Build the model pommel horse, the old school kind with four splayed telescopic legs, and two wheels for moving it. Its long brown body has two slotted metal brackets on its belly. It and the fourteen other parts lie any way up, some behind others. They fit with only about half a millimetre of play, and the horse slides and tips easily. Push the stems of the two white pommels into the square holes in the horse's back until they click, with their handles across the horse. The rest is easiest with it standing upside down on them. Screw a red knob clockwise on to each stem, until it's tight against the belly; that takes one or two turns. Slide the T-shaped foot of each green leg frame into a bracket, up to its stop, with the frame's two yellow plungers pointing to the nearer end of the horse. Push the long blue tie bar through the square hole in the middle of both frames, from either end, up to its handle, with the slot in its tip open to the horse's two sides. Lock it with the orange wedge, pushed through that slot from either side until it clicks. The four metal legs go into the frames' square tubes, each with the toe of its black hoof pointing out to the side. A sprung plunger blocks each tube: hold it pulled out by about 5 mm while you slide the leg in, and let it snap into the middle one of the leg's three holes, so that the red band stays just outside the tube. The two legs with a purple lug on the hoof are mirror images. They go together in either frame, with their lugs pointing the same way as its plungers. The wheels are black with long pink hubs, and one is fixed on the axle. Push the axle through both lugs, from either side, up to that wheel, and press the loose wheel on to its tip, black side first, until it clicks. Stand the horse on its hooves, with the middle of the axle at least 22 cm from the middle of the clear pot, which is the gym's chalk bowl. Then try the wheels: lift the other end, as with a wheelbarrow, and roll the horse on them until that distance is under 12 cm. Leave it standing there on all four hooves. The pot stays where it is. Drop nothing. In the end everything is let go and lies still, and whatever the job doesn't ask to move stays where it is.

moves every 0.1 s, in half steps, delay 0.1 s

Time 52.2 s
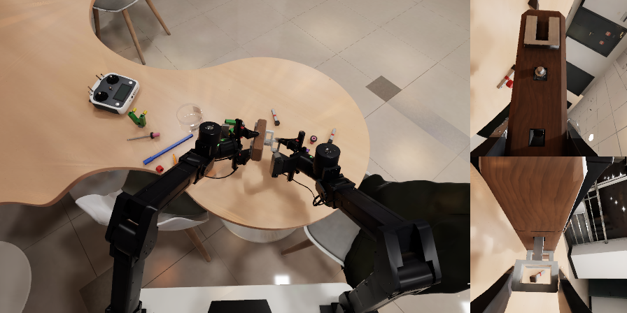C562 R530685359436532570512415551041 L518685365585533541509414551052

R460492485501486506490 L530492463499520494490
R461490483501486506490 L530492463497520493490
R461490483501484506490 L530490463497520493490
R461492483501484506490 L530490463497520493490
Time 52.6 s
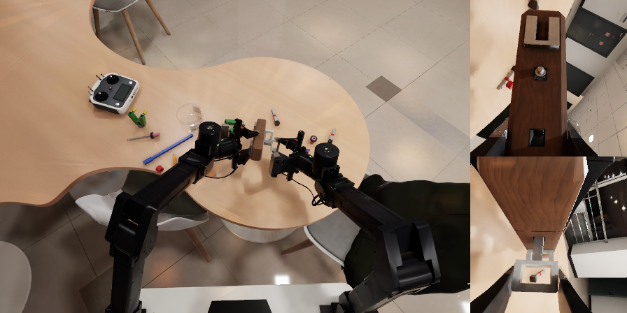C562 R530685360437532570512415551041 L517686366585533541509414550052

R461490483501484506490 L530490463497520493490
R461490483501484506490 L530492463497520493490
R461490483501484506490 L530492463497520493490
R461490483501484506490 L530490463497520493490
R461490483501484506490 L530490463497520493490
R461490483501484506490 L531492461497520493490
R461490483501484506490 L530492463497520493490
R461490483501484506490 L530490463497520493490
R500500500500500500490 L530490463497520493490
L530492463497520493490
L530490463497520493490
R496498499 L530490463497520493490
R496498499 L530490463497520493490
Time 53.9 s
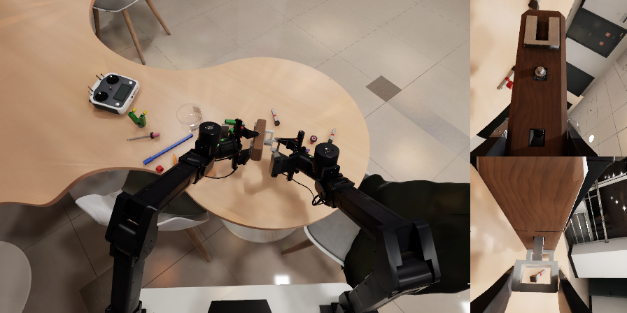C562 R530685360436533570512415551040 L518686365585533541509414551052

R503498495 L530490463497520493490
R510496490 L530490463497520493490
R515494486 L529490464497520493490
R515492486 L523490467497518493490
R516492487 L516492472497516493490
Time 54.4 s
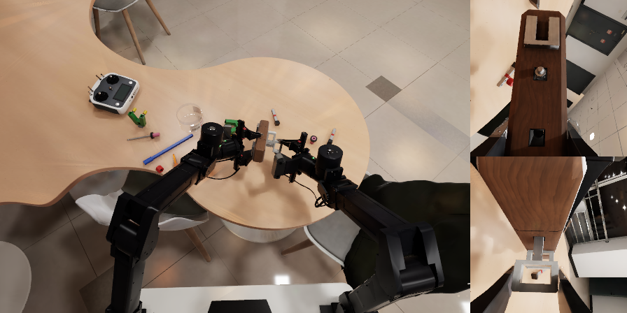C562 R532685358436533570513415551041 L520685364586533539510414550052

R518494488 L512494479498512496490
R521496490 L507498486499508497490
R522498493 L502500489499506497490
R527498496 L498500496
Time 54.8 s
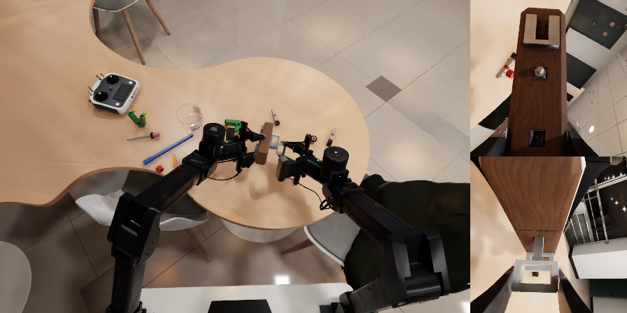C562 R534684355435532569512415551040 L523684361589530534510414550052

R530500499 L494502501
R532500500 L491504506
R533500501502506497490 L489504509
R538502501502508497490 L485504514501494503490
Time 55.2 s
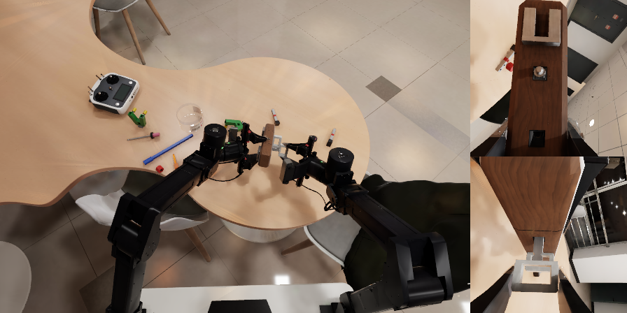C562 R536683353432531567512415552040 L524684358591529530511414550052

R543502505501510496490 L485504519499492504490
R539500507502510494490 L484506520499490504490
R537502510502512494490 L481506524502488504490
R533502513502512494490 L480506525502488504490
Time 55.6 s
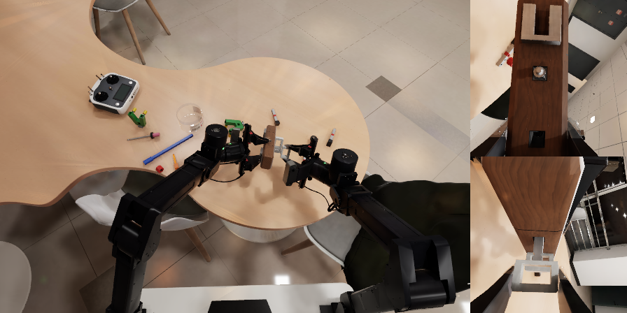C562 R537683352431531565511415552041 L525683357592529527512414550052

R533504513502514494490 L480506525502488504490
R533504513502514494490 L480506525502488504490
R533502513501514496490 L481506524501488503490
R533504513501514496490 L483506522501488503490
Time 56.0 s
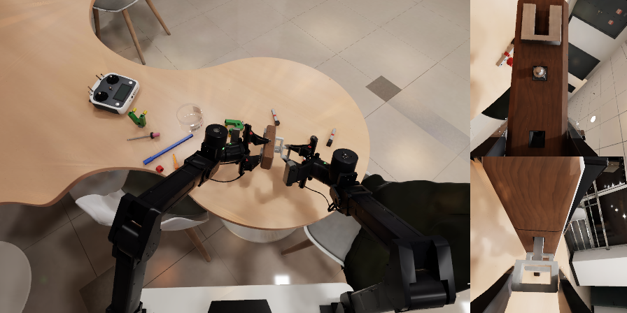C562 R537683352431531565511415552041 L525683357592529527512414550052

R533504513501514496490 L483506522501488503490
R533502513501514496490 L481506524501488503490
R533502513501514496490 L481506524501488503490
R533502513501514496490 L483506522501488503490
R533504513501514496490 L483506522499488504490
R533504513501514496490 L481506524499488504490
R533504513501514496490 L481506524499488504490
R531502514501514496490 L481504524501488503490
R531502514501514496490 L481504524501488503490
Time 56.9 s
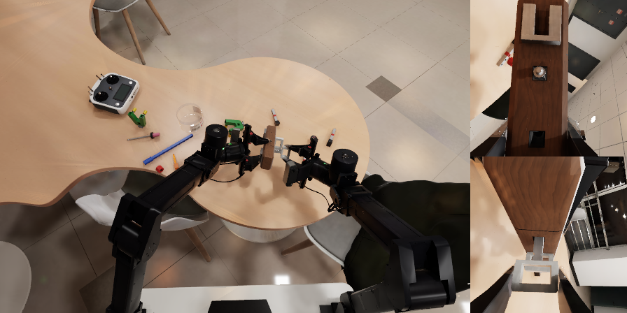C562 R537683352431531565511415552041 L525684357592529527512414550052

R528504516501512498490 L481504524501488503490
R523504520501510498490 L481504524501488503490
R517504521500508500490 L481504524501488503490
R514504522500508500490 L484504520501490503490
R511506522500508500490 L486504517501492503490
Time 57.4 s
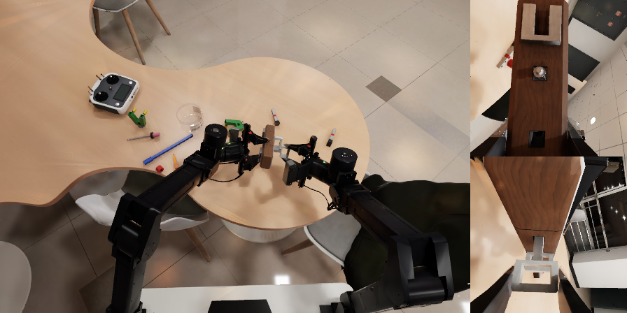C562 R536684353430530564510415552041 L524684358591530529512414550052

R510506521499508502490 L490502515501492503490
R497502515501502503490 L506500499
R483500508501496506490 L531494473499512497490
R484502502 L532492471501514496490
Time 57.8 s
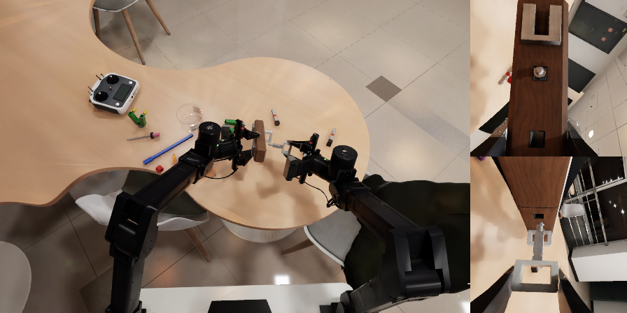C562 R538685357433530568514415551041 L520685362588532535511415551052

R488500497 L513492487501508496490
R486498495500494500490 L511492488501506496490
R486498495500494500490 L511494488499506497490
R487500494500494500490 L511496488501506498490
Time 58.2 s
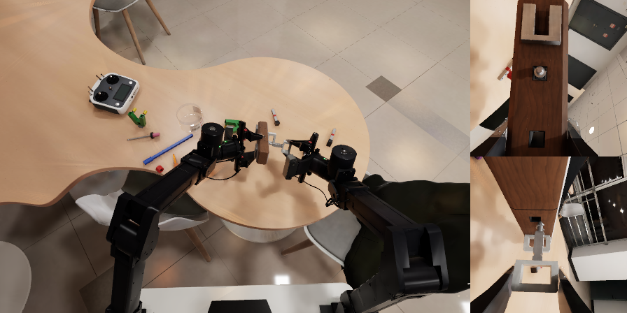C562 R539685358433530568514415551041 L521685362588531535510414551052

R486500493500494500490 L511496488501506498490
R486500493500494500490 L511496488499506497490
R487500494500494500490 L510496490499506497490
R487500494499494502490 L510496490499506497490
R487500494499494502490 L510496490501506498490
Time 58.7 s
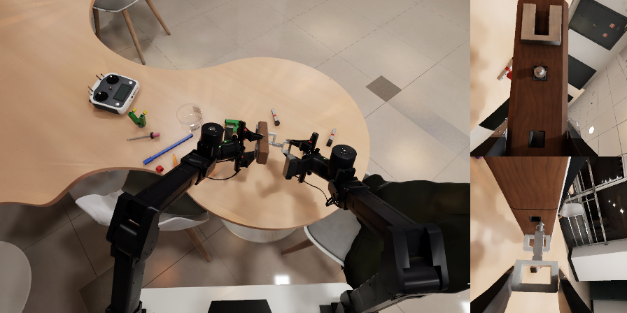C562 R539685358433530568514415551041 L521685362588531535510414551052

R487500494 L510496490
R487500494 L510496490
R489500495 L510496490
R487500494 L510498490
R487500494 L510496490
R487500494 L510498490
R489500495 L510496490
R497500493 L510496490
R506502492 L510496490
R514502490 L510496490
R521502490 L507498493
R526504494 L504498498
R528504495
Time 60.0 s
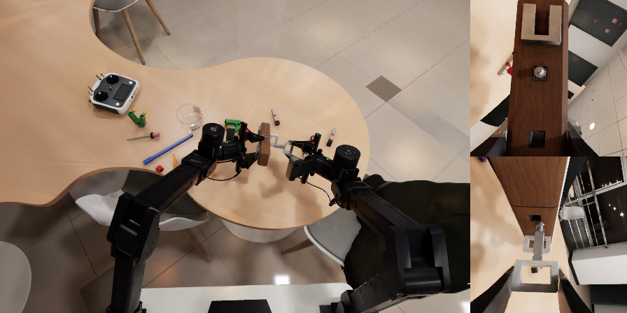C562 R540685356431529566513415551041 L522684360590530532511414550052

R524504497 L494502508
R517502500 L489504512499494502490
R513502502 L487504515501492503490
R513502502 L487504515501492503490
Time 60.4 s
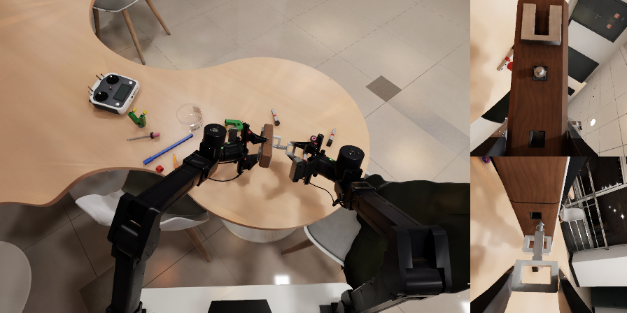C562 R542685356430529565513415552041 L524684359591530530512414550052

R513502502 L487504515501492503490
R513502502 L488504514499492502490
R513502502 L488504514499492502490
R514502505 L489502512499494502490
R511500505 L492502509
R507500505 L497502505
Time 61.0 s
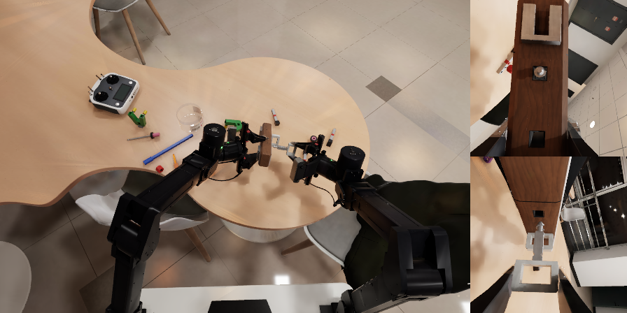C562 R543685355430529565513416552041 L522684360590530532511414550052

R503500502
R503500502
hold
hold
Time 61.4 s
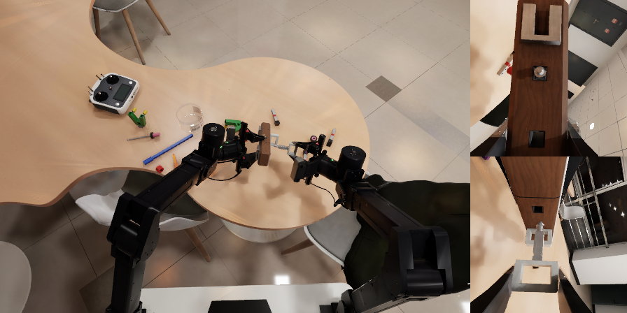C562 R543685356431530566513415552041 L522684360589531532511414551052

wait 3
R495500497499496502490
R491502492499494502490
R481500492499494502490
R473500496
R479500498
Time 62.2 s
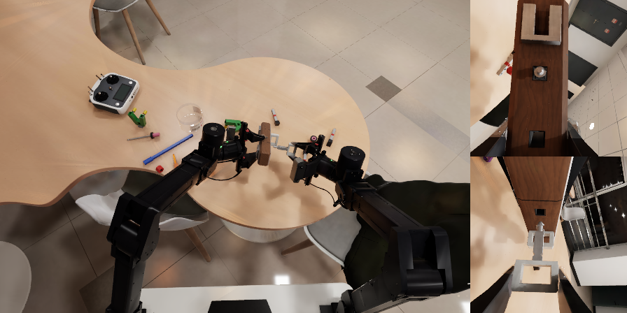C562 R542685355430530565512416552041 L522684360590531532511414551052

R492500502
R501498503
R499498502
hold
R498498503
R498498503
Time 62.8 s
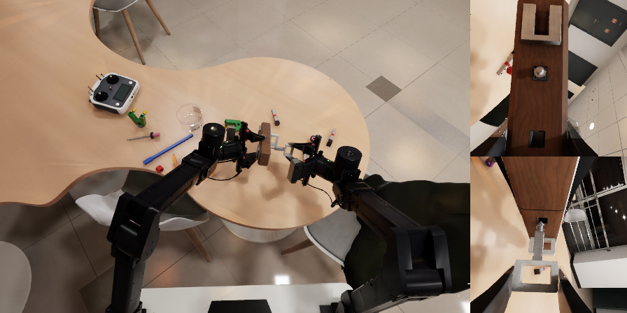C562 R540685355429530564512416552041 L522684360590531532511414551052

R496498502
R493500503
R492500502
R492500502
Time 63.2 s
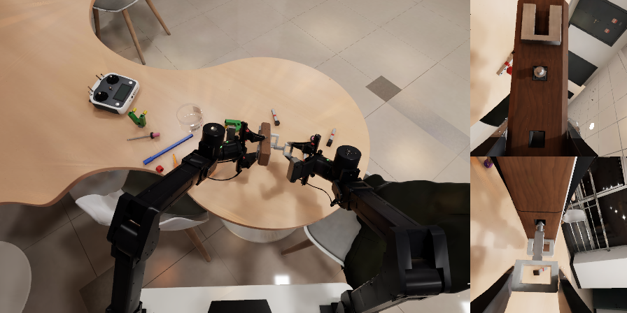C562 R539685355429530564512416552041 L522684360589531532511414551052

R493500503
R494500501
R494500501
R493498503
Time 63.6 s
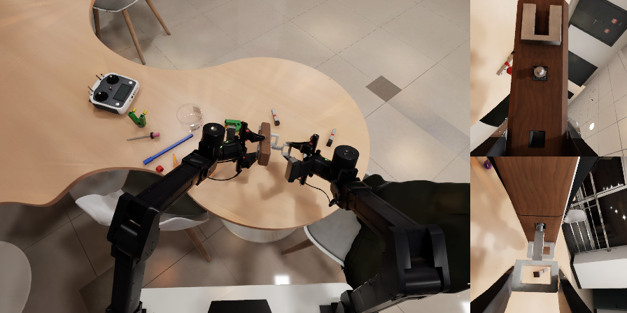C562 R538685355429530564512416552041 L522684360589531533511414551052

R493498503
R490500500
R492500502
R493500500
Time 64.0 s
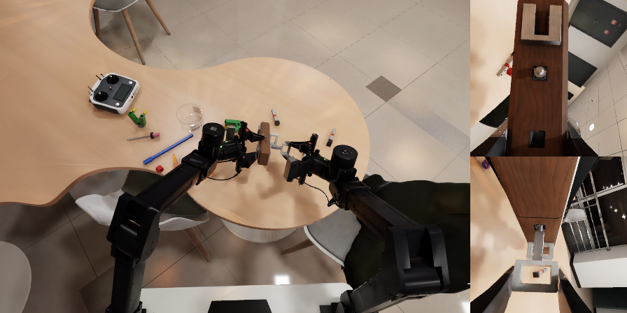C562 R537685356430530565513416552041 L522684361589531533511414551052

R496500499 L503500495
R496500499 L503500495
R496500499 L503500495
R496500499 L503500495
R496500499 L502500497
R496500499 L503500495
R497500498 L503500495
R497498498 L503500495
L503500495
L503498495
L503498495
R494500498 L503500495
R490500500 L503500495
R491498499 L503498495
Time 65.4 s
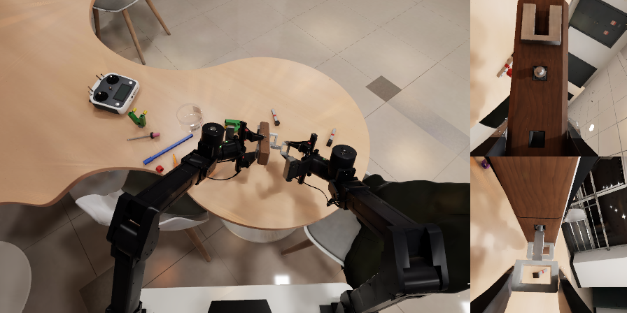C562 R537685356430530565513416552041 L521684361589531534511414551052

R494498498 L503498495
R494498498 L506498495
R494498498 L506498495
R494498498 L505498493
R494498498 L503498495
R494498498 L503498495
R494498498 L503498495
R494498498 L503498495
R495498497 L503498495
R495498497 L505498496
R495498497 L506498495
R495498497 L503498495
R502498497 L503498495
R508500496 L503498495
R514500493 L505498496
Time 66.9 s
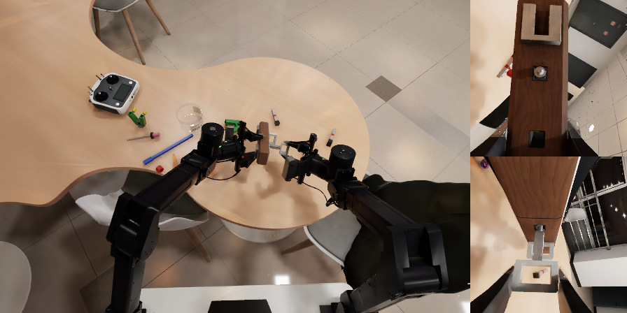C562 R537685356430530565513416553041 L521684361589531534511414551052

R519500494 L503500495
R523502494
R527502496
R523502499 L497500505
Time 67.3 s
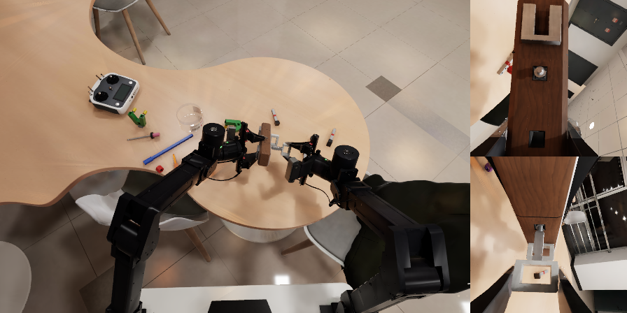C562 R538685355428529563512416553041 L523684360590530531511415551052

R521502502 L494500508
R519502504 L490502510
R518504502 L490502510
R517504504 L493500510
R517502504 L493500510
R517504504 L492502512
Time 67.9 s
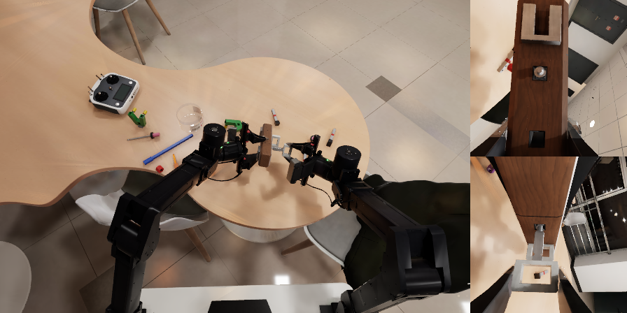C562 R539685354427529562512416553041 L523684359590530530511415551052

R515504506 L492502512
R511504505 L490502510502494501490
R509502504 L490502510502494501490
R508502503 L492502512
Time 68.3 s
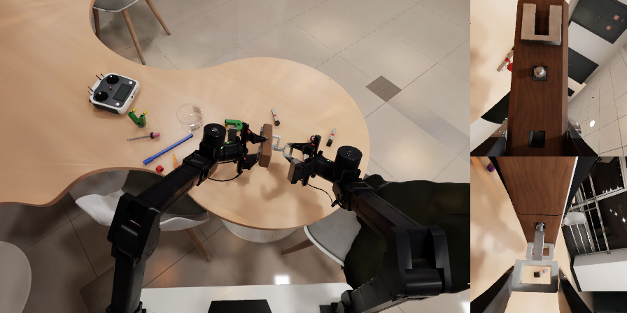C562 R540685354428529563512416552041 L523684359590530531511414550052

R505504503 L492502509
R502504501 L494502505
L498502503
R495500497
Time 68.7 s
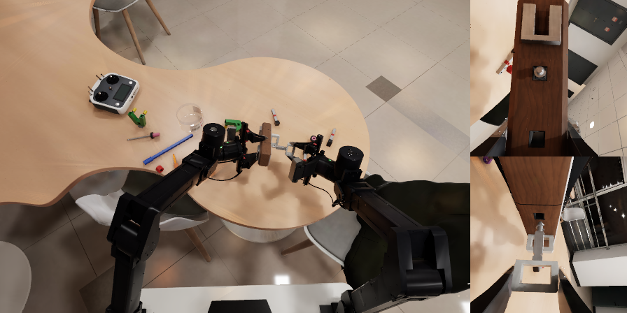C562 R541685355430530565513415552041 L523684360590530532511414550052

R495500497
R497500498
R497500498
hold
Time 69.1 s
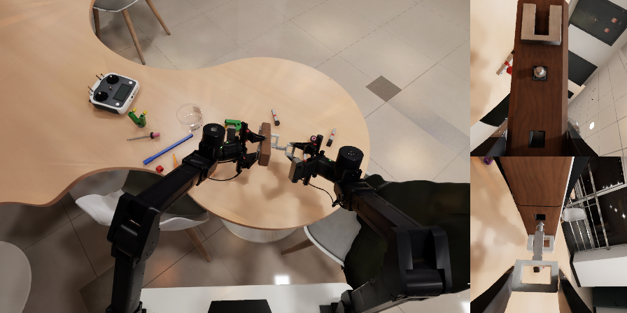C562 R541685355430530565513416552041 L522684360590530532511414550052

hold
hold
R494500501
R492500502500498500490
R493498503
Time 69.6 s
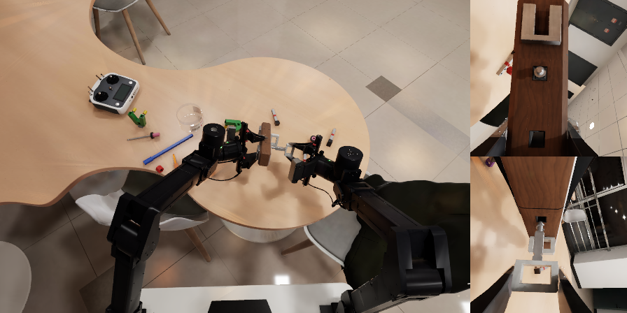C562 R540685355429530564512416553041 L522684360590530533511414550052

R501498503
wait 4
R499498502
hold
R496498502
R493500503
R492500502
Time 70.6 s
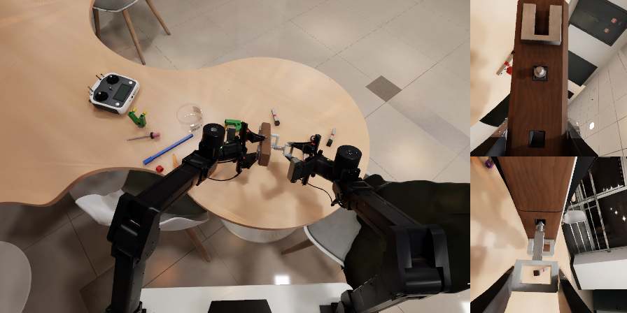C562 R540685355428529563512416552041 L522684360590530533511414550052

R494500501
R495500504
R495500504
R493500503
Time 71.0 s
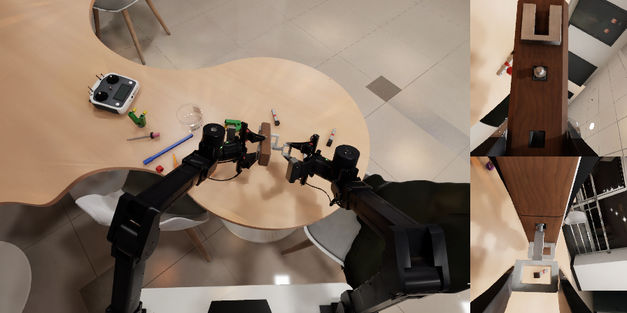C562 R538685355428530563511416553041 L522684360589530533511414550052

R493498503
R492498502
R492498502
R492498502 L502500497
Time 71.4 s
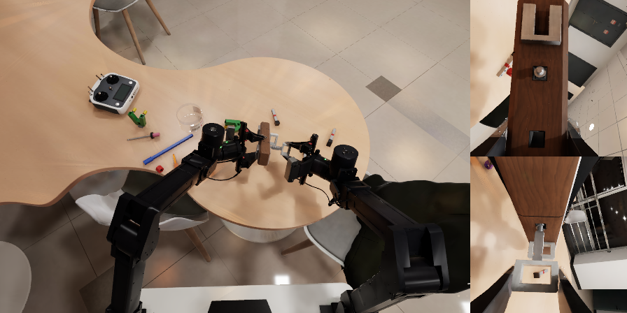C562 R538685356429530564512416552041 L522684361589531534510414550052

R493498500 L502498497
R493498500 L503498495
R493498500 L503498495
R493498500 L503498495
R494498498 L503498495
R496498499 L503500495
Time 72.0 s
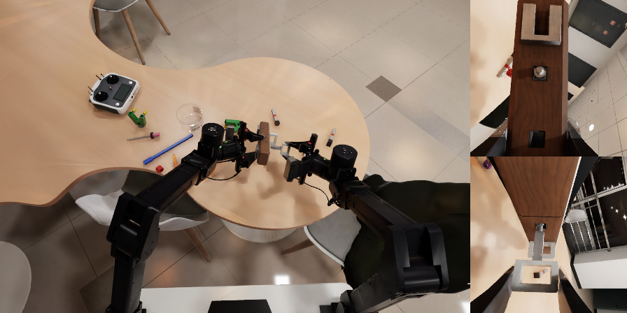C562 R538685356429530564512416553041 L521684361589531534510414550052

R496498499 L505498493
R496498499 L505498493
R497498498 L505498493
R497496498 L506498495
R497496498 L505498496
R497498498 L503498495
R497498498 L503498495
R497498498 L505498496
L503498495
R494498498 L503498495
R490498500 L503498495
R491498499 L503498495
R493498500 L506500495
R494498498 L506498495
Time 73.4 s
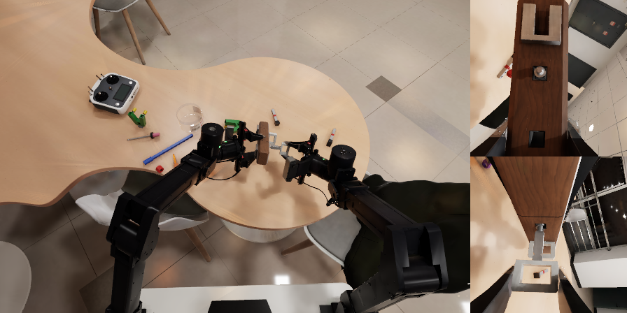C562 R537685356430530565512416553041 L521685361589531534510414550052

R494498498 L506498495
R494498498 L506500495
R494498498 L506500495
R494500498 L505498496
R494500498 L505498496
R494500498 L505498496
R495500497 L505500496
R495500497 L505498496
R494500498 L503498495
R496500499 L503500495
R494500498 L505498496
R495500497 L504498498
R495500497 L504500498
R502500497 L505500496
R508500496 L505498496
R507502493 L505498496
R504506491
R503502492
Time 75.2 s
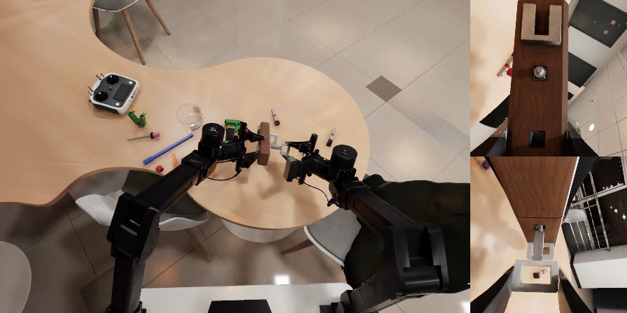C562 R538685356429529564513416552041 L522685361589531533511414550052

R500498493
R501496496
R501494498
R501496503
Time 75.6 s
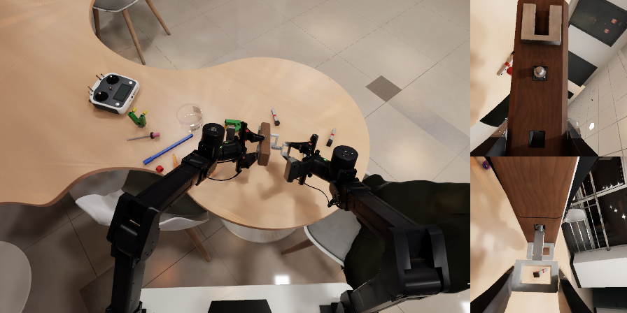C562 R538685355430530565513416553041 L522684360589530533511414550052

R501498506
R501502506
R502506504 L497504501
R502508501 L498504499
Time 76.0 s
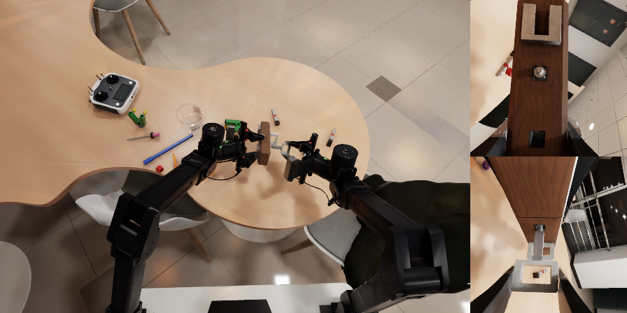C562 R538684356429529564513416553041 L522684361589530534510414550052

R501510498 L498504499
R502508494 L499504497
R501508491 L499504497
R499506494
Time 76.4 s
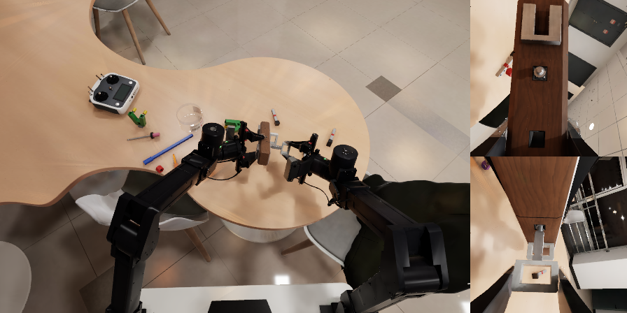C562 R538685356429529564513415552041 L522684361589530533511414550052

R497504498
R493502500
R490502500
R490502500
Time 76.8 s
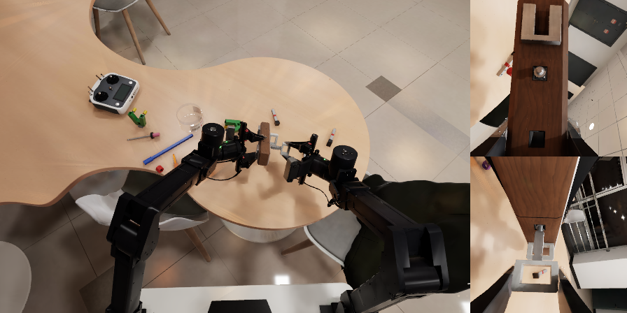C562 R537685356429529565513415552041 L522684361589530533510414550052

R491502499
R494502498
R494502498
R494502498
R494502498
R494502498
R494502498
R494502498
R492502497
R494502498
R494502498
R494502498
R501502496
R508502496
R513504495
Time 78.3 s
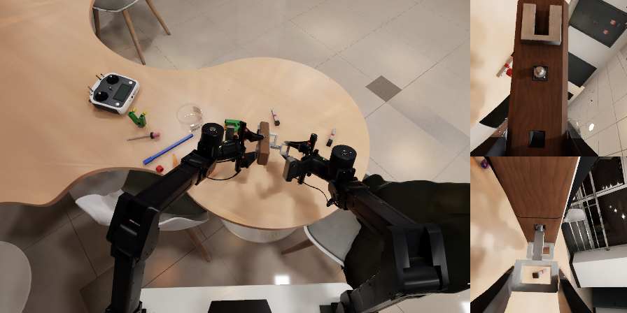C562 R537685356430529565513416552041 L521684361589530534510414550052

R519504494
R523504494
R527504496 L496502502
R522506500 L493502507
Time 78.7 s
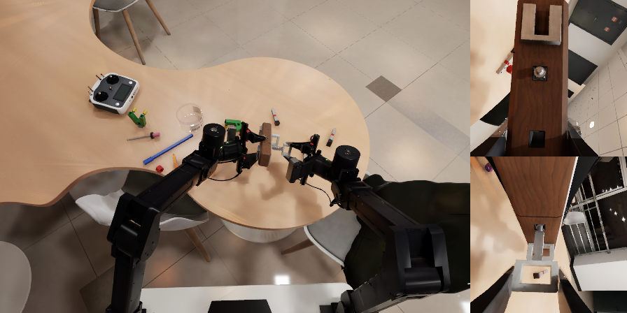C562 R539684355427528562512416552041 L523684359590530531511414550052

R519506504 L490502510
R518506505 L489502512501494503490
R518506505499506497490 L489504512
R518506505 L489504512
R518506505498506499490 L490502510
R517506504498506499490 L490502510
